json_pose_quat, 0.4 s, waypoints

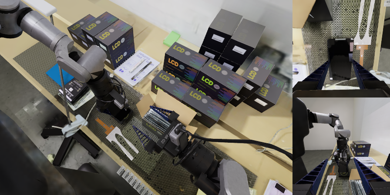R 317 -115 262, 0 100 8, 100 0 0, 87. L 327 71 60, 0 -26 -97, -100 1 0, 72. Camera 176 -238 749, 37 30 -88, 63 -78 0
{"right": {"position": [0.317, -0.115, 0.262], "rotation": [0.520, -0.479, -0.481, -0.518], "gripper": 0.087}, "left": {"position": [0.327, 0.071, 0.060], "rotation": [0.094, 0.699, -0.703, 0.092], "gripper": 0.072}}

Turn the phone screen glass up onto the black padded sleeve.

{"right": {"position": [0.317, -0.114, 0.262], "rotation": [0.519, -0.479, -0.481, -0.519], "gripper": 0.088}, "left": {"position": [0.336, 0.072, 0.036], "rotation": [0.032, 0.703, -0.710, 0.032], "gripper": 0.062}}
